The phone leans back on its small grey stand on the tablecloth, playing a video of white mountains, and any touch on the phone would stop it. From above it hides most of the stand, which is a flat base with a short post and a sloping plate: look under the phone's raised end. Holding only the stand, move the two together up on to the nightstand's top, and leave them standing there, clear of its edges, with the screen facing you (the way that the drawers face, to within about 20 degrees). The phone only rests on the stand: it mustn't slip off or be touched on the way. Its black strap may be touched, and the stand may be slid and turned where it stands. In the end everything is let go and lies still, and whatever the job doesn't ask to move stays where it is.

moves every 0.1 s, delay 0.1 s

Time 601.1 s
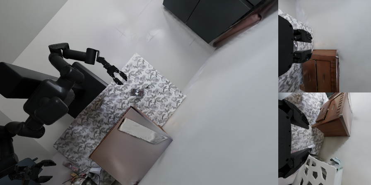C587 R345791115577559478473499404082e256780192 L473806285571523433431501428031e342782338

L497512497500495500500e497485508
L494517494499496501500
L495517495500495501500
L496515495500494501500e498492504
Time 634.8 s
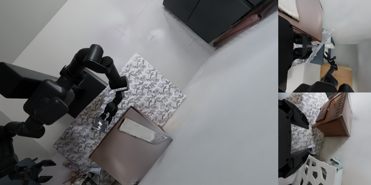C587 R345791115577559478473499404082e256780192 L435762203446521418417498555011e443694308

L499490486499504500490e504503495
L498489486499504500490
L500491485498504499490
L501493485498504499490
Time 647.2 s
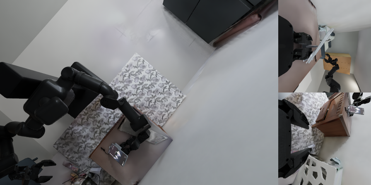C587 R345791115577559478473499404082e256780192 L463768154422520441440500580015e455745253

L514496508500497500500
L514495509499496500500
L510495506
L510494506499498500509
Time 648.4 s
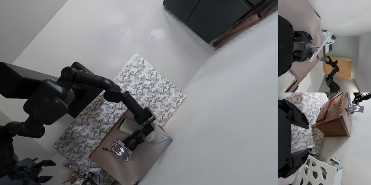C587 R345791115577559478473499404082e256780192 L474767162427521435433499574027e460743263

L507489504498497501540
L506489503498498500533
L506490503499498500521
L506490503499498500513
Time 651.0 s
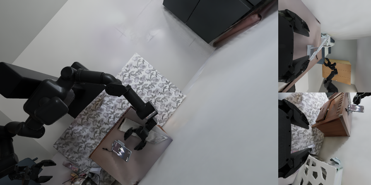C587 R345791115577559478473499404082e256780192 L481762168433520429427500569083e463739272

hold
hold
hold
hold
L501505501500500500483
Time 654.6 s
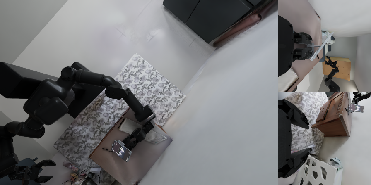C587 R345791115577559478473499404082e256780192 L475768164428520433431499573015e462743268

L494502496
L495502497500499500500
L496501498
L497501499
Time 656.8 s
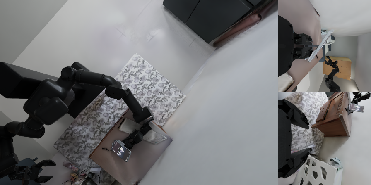C587 R345791115577559478473499404082e256780192 L470768162427520434433500574009e462742268

L496500500500505501492
L496501500500504501492
L496501500500504500492
L497501500500503500492
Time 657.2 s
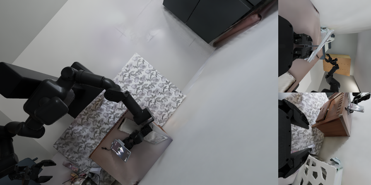C587 R345791115577559478473499404082e256780192 L469768162424520439437500578009e460744263

L498501499
hold
hold
hold
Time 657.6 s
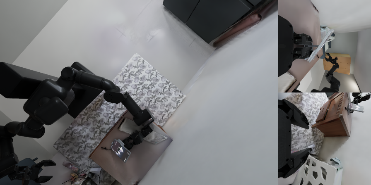C587 R345791115577559478473499404082e256780192 L469768162423520440439500579009e459745261

L499501499500500500514
hold
L500500499
L500500500500501500496
L501500501500501500493
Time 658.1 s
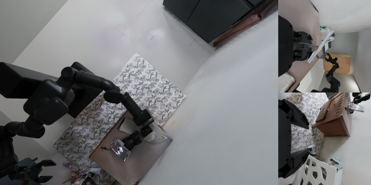C587 R345791115577559478473499404082e256780192 L469768162422520440439500579019e459745261

L503500501500500500494
L508500504500499500500
L512500507500498500500
L512500508
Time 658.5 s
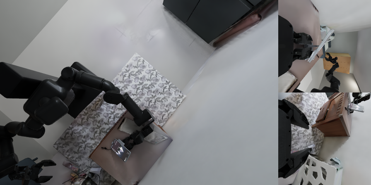C587 R345791115577559478473499404082e256780192 L470768163422519440439500579013e458746260

L513499509500497500500
L514498509500497500500
L516498511500497500500
L515497510500497500500
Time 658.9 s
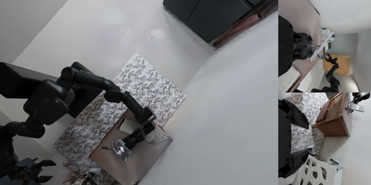C587 R345791115577559478473499404082e256780192 L474768166424519438437500578013e459746262

L513497508
L512494508500497499517
L512493508499497500517e504497511
L512492509499497500513
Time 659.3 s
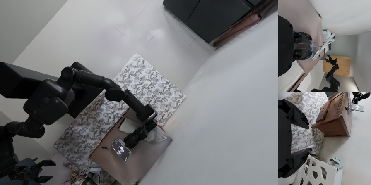C587 R345791115577559478473499404082e256780192 L478768169426520436434499576020e460746264

L511493508499497500505
L510494507
L510493506499498499500
L509494505499498500500
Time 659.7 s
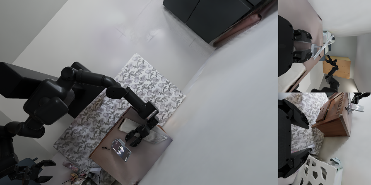C587 R345791115577559478473499404082e256780192 L482767172428520434432499574029e462745267

L510491507499497500540
L511489509500496500540
L512487510500496499540
L511488510499497499527
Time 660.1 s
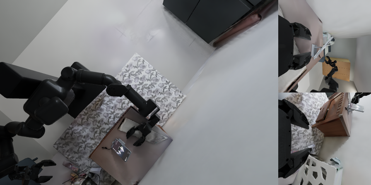C587 R345791115577559478473499404082e256780192 L485765175430520431430499571061e463744271

L511489509499497500515
L508493505499498500507
L504495502
L502496500
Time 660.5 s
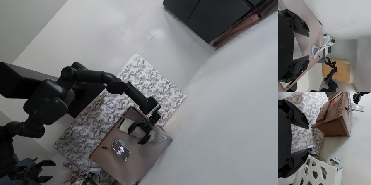C587 R345791115577559478473499404082e256780192 L488763178432520429428499569083e463742274

L501496500
L502496500
L502496500
L501497500
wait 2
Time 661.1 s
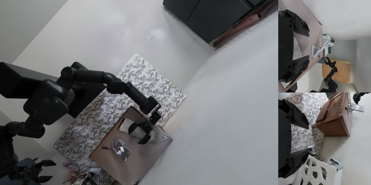C587 R345791115577559478473499404082e256780192 L488762178432520429428500569082e463742274

hold
hold
hold
hold
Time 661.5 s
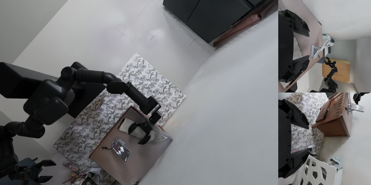C587 R345791115577559478473499404082e256780192 L488762178432519429428500569082e463742274

hold
hold
hold
hold
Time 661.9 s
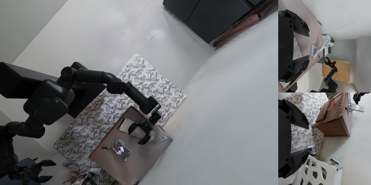C587 R345791115577559478473499404082e256780192 L488762178432519429428500569082e463742274

hold
hold
hold
hold
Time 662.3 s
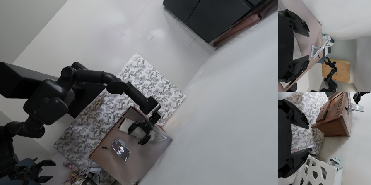C587 R345791115577559478473499404082e256780192 L488762178432519429428500569082e463742274

done
